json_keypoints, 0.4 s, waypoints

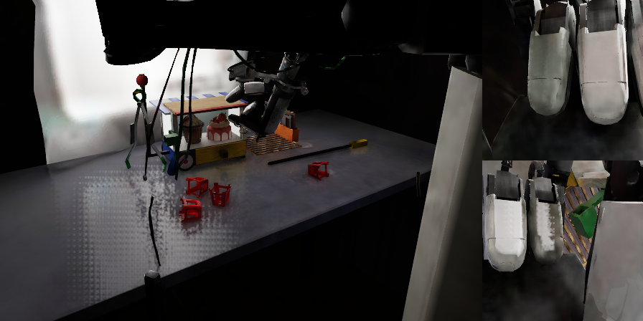R 469 28 157, 99 7 -16, 16 -3 99, 26, tips 41 96 68, 43 43 73, 27 74 5, 41 73 -7, 56 69 -19. L 489 44 328, 22 -35 -91, 61 -68 41, 26, tips 34 -99 73, 36 -48 76, 19 -74 13, 33 -75 -3, 47 -74 -14. Camera -288 583 412, 73 -56 -38, -61 -79 0
{"right": {"points": [350.9, 20.0, 175.2, 465.5, 28.6, 133.8, 472.8, 27.4, 179.4], "thumb": [41.1, 95.8, 67.5], "index": [42.6, 43.0, 73.1], "middle": [27.0, 73.9, 4.6], "ring": [41.3, 72.6, -7.1], "little": [56.3, 69.0, -18.9]}, "left": {"points": [462.1, 86.3, 437.4, 502.8, 28.7, 337.6, 475.0, 59.9, 318.8], "thumb": [34.4, -99.4, 73.3], "index": [36.4, -47.8, 75.7], "middle": [19.2, -73.9, 13.0], "ring": [32.6, -75.1, -2.5], "little": [46.8, -74.4, -14.4]}}

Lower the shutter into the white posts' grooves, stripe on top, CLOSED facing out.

{"right": {"points": [351.0, 19.9, 175.4, 465.9, 28.5, 135.5, 472.7, 27.3, 178.1], "thumb": [41.1, 96.0, 67.6], "index": [42.6, 42.7, 73.3]}, "left": {"points": [445.7, 93.2, 455.0, 491.0, 38.5, 354.7, 456.8, 74.0, 334.1]}}
